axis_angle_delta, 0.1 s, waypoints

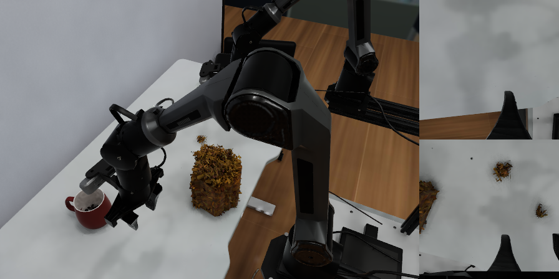R 334 -116 157, 12 4 -99, 28 -96 0, 51. L 324 354 202, 0 0 -100, -12 -99 0, 48. Camera 39 618 780, 31 -64 -71, -90 -43 0

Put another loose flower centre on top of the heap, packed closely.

right position: 1.1 -4.4 -4.3; rotation: -0.13 0.05 0.99 8.5; gripper: 5.2
left position: 0.0 0.0 0.0; rotation: 0.17 -0.97 0.20 0.2; gripper: 4.9
